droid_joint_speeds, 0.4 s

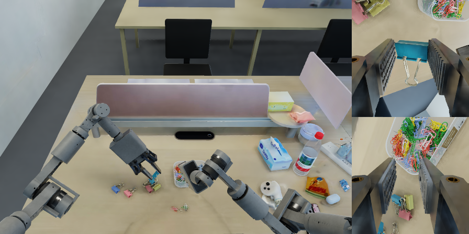R joints -50 103 61 -106 -4 103 111, 504 -44 124, 63 10 -77, -65 -47 -59, 23. L joints 20 93 -79 -49 -66 96 -54, 516 78 118, -20 -60 -77, 28 -79 54, 33. Camera -91 15 918, 76 -2 -65, -2 -100 1

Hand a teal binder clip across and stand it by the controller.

[0.12, 0.25, -1.47, 0.17, -1.19, 0.01, 0.35, 0.71, 0.10, 0.09, -0.25, -0.12, 0.07, -0.05, -0.76, 0.65]
